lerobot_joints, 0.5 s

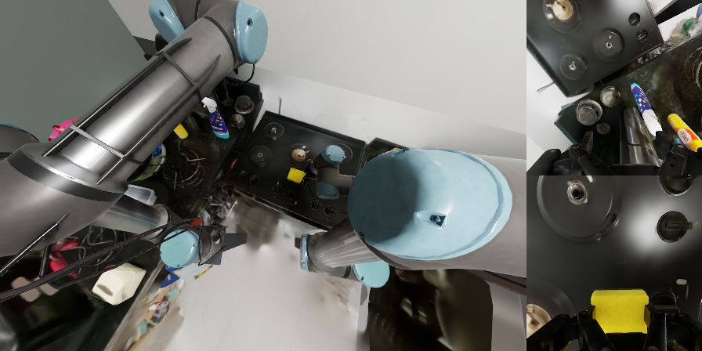R joints 85 -77 144 -159 -81 -76, 372 -165 61, 5 16 -99, -94 33 1, 64. L joints 60 -82 79 -95 -71 -68, 617 210 469, 26 22 -94, -64 77 0, 87. Camera 68 8 855, 36 7 -93, 7 -100 -4
{"right_j1.pos": 84.5, "right_j2.pos": -76.7, "right_j3.pos": 144.2, "right_j4.pos": -159.3, "right_j5.pos": -80.7, "right_j6.pos": -76.1, "right_grip.pos": 73, "left_j1.pos": 60.4, "left_j2.pos": -81.8, "left_j3.pos": 79.3, "left_j4.pos": -95.1, "left_j5.pos": -71.3, "left_j6.pos": -68.0, "left_grip.pos": 99}

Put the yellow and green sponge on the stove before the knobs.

{"right_j1.pos": 78.7, "right_j2.pos": -64.5, "right_j3.pos": 148.0, "right_j4.pos": -174.9, "right_j5.pos": -80.4, "right_j6.pos": -81.2, "right_grip.pos": 55, "left_j1.pos": 60.4, "left_j2.pos": -81.8, "left_j3.pos": 79.3, "left_j4.pos": -95.1, "left_j5.pos": -71.3, "left_j6.pos": -68.0, "left_grip.pos": 100}
